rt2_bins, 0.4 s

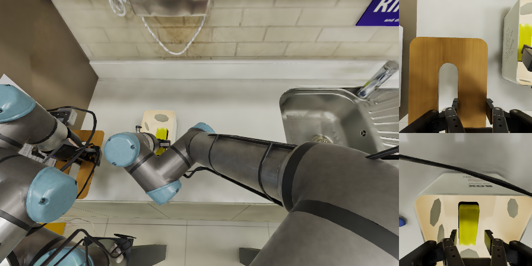R 397 175 73, 47 0 -88, 1 100 0, 50. L 284 348 164, 0 -1 -100, 3 -100 1, 47. Camera 80 -9 755, 47 3 -88, 3 -100 -2

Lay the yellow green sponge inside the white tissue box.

0 126 128 141 128 128 128 108 128 128 128 128 128 128 234
